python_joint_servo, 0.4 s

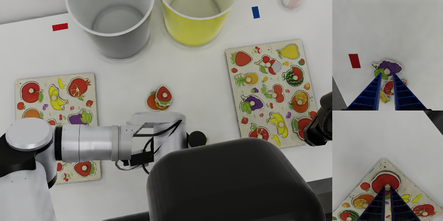R joints -25 -90 63 -117 -62 43 94, 210 -374 27, 0 -1 -100, -66 75 -1, 12. L joints -64 25 -84 -106 53 79 -99, 211 -15 26, 1 -1 -100, 100 -2 1, 24. Camera 104 31 1112, 21 -4 -98, -20 -98 0
right.servo_j([-0.435, -1.577, 1.098, -2.034, -1.074, 0.747, 1.647])
right.gripper.move(0.012)
left.servo_j([-1.119, 0.439, -1.465, -1.858, 0.924, 1.373, -1.722])
left.gripper.move(0.024)

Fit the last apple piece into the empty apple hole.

right.servo_j([-0.430, -1.566, 1.102, -2.022, -1.068, 0.744, 1.647])
right.gripper.move(0.000)
left.servo_j([-1.110, 0.433, -1.474, -1.839, 0.915, 1.358, -1.716])
left.gripper.move(0.025)
